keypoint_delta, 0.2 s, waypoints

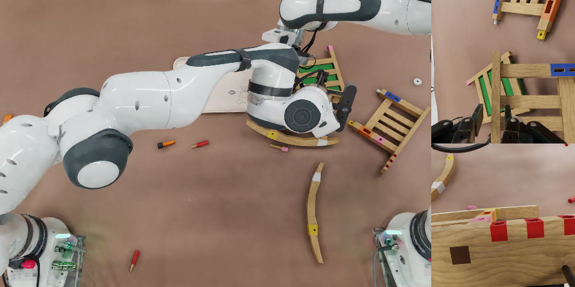R 168 975 514, -17 70 -70, -98 -3 21, 0. L 282 885 488, 35 74 57, -20 65 -73, 28. Camera 1034, -2 94 35, 100 2 0

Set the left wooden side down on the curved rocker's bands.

R500500500504500499496500501 L503504504500500500500500500
